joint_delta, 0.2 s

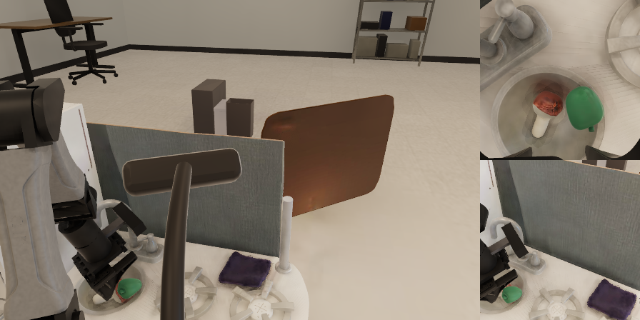R joints 31 110 42 -9 15 61, 253 144 33, 31 -11 -94, -52 -85 -7, 65. Camera -190 -291 616, 86 23 -45, 25 -97 0

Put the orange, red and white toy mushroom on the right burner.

R529514525485561671501
